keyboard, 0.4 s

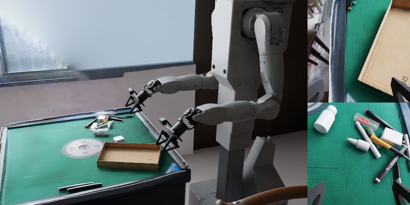R -157 769 1990, -74 65 -17, -34 -15 93, 89. L 37 755 1448, -72 62 -31, -31 12 94, 89. Base. Camera 882, 0 34 94, 100 0 0

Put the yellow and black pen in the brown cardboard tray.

L> x1 B 17 11 0.0
